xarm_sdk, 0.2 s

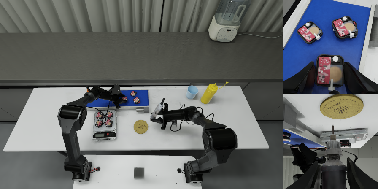R 264 -86 129, 16 84 -52, -98 18 0, 33. L 424 107 74, 27 -65 -71, -95 -31 -8, 36. Camera -133 -25 933, 57 1 -82, 1 -100 0
right.set_servo_cartesian([264.2, -86.0, 129.2, -179.6, 59.0, -100.1])
right.set_gripper_position(280)
left.set_servo_cartesian([424.4, 106.7, 74.0, -174.0, -44.0, -76.0])
left.set_gripper_position(312)

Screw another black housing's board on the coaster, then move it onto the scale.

right.set_servo_cartesian([264.3, -85.9, 129.0, -179.6, 59.0, -100.0])
right.set_gripper_position(69)
left.set_servo_cartesian([421.4, 106.7, 82.8, -172.8, -44.1, -76.7])
left.set_gripper_position(214)
